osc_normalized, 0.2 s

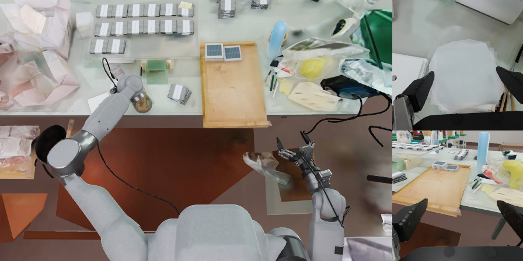R 425 -331 166, 93 25 -29, 26 -96 2, 100. L 712 400 58, 46 35 -82, 61 -79 0, 89. Camera 64 29 1182, 35 1 -94, 1 -100 -1

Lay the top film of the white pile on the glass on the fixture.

[0.000, 0.000, 0.000, 0.000, 0.000, 0.000, -1.00, -0.067, -0.079, 0.017, 0.000, 0.000, 0.000, -0.72]
